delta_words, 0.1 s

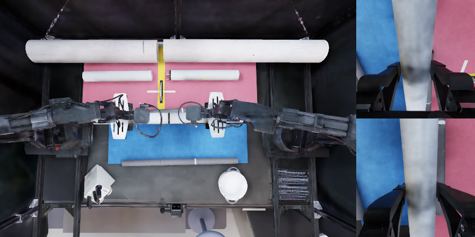R 116 728 64, -23 97 0, 0 0 100, 38. L -173 724 60, 24 97 0, 0 0 100, 42. Camera 861, 1 100 8, 100 -1 0

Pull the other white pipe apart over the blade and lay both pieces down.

R left 28 up 10 away 71 tipleft 1 close 38 L left 14 up 11 away 72 ccw 1 tipright 2 close 42
